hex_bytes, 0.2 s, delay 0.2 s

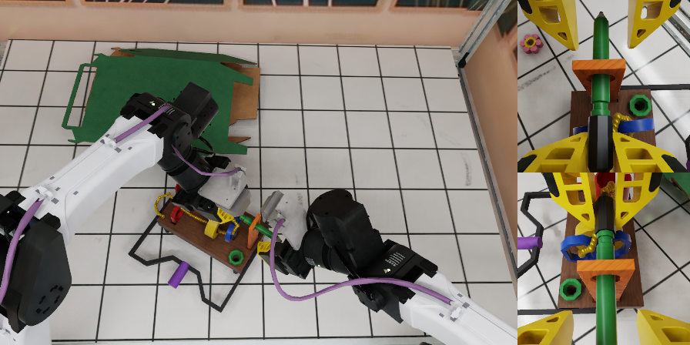R 56 717 233, -66 65 38, 51 0 86, 39. L -15 716 277, 58 76 -31, -52 4 -85, 14. Camera 859, 4 90 44, 100 -5 0

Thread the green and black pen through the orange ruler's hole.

8018068007F67FF7FFFFF800800800800800800FFF
